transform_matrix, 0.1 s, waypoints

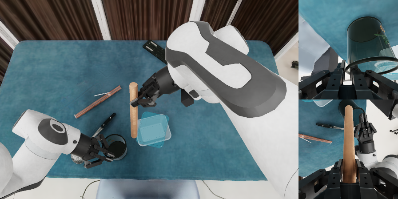R 467 13 308, -15 74 -66, -91 16 38, 23. L 325 131 95, -23 -66 -72, 93 -35 3, 9. Camera 212 -21 868, 41 -1 -91, -2 -100 0
right matrix: -0.386 -0.911 -0.148 0.467 -0.654 0.157 0.740 0.013 -0.651 0.382 -0.656 0.308; gripper: 0.023
left matrix: 0.275 0.934 -0.226 0.325 0.662 -0.355 -0.660 0.131 -0.697 0.032 -0.717 0.095; gripper: 0.009

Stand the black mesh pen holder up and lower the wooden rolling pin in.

right matrix: -0.385 -0.912 -0.143 0.467 -0.655 0.160 0.739 0.014 -0.651 0.378 -0.659 0.309; gripper: 0.000
left matrix: 0.261 0.940 -0.220 0.334 0.658 -0.340 -0.672 0.124 -0.706 0.030 -0.707 0.092; gripper: 0.000
